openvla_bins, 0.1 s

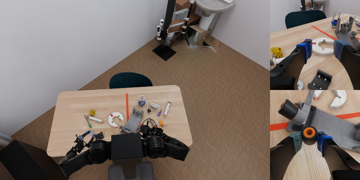R 28 315 1236, -73 7 67, 21 -92 33, 25. L -314 316 1163, 57 -71 42, 82 49 -30, 37. Camera 1334, -1 -51 -86

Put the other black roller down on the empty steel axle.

120 124 120 135 134 118 0 128 128 128 128 128 128 101
